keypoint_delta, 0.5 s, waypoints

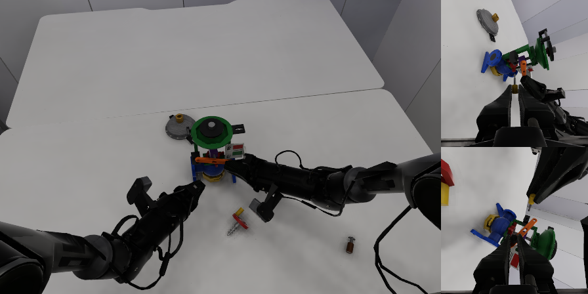R 26 586 385, -82 35 46, -42 -91 -6, 10. L -51 580 328, 50 35 79, 49 -87 7, 10. Camera 688, 0 80 60, 100 0 0

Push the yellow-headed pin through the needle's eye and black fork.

R499500506496491498505509499 L500500500495508499505492501
